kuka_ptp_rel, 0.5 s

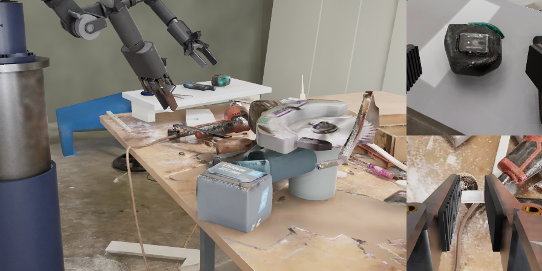R joints -21 98 -6 -97 33 85 84, 399 43 103, 53 25 -81, 42 -91 -1, 19. L joints -132 -79 88 -66 -49 85 60, 718 385 153, 40 -61 -68, -84 -53 -2, 74. Camera -109 -1064 348, 47 84 -26, 88 -48 0

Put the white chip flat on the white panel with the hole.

R: PTP_REL {A1 -8.94, A2 4.88, A3 14.25, A4 18.67, A5 -9.78, A6 -5.30, A7 -17.66}
R: GRIP(13.3)
L: GRIP(74.8)
